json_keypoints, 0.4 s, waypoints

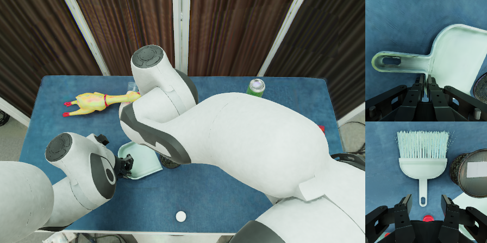R 545 54 101, -1 -3 -100, -98 18 1, 48. L 370 174 29, 1 -23 -97, 64 -75 19, 5. Camera 221 -31 873, 38 3 -93, 4 -100 -1
{"right": {"points": [546.6, 57.4, 220.9, 578.8, 48.1, 100.7, 512.0, 60.3, 101.1]}, "left": {"points": [368.3, 202.2, 146.0, 377.5, 165.1, 31.6, 361.7, 183.6, 27.0]}}

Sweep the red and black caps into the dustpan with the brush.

{"right": {"points": [552.9, 60.8, 201.1, 585.6, 51.3, 81.1, 518.9, 63.5, 81.1]}, "left": {"points": [368.4, 202.1, 146.0, 376.1, 166.8, 31.2, 363.3, 181.9, 27.4]}}
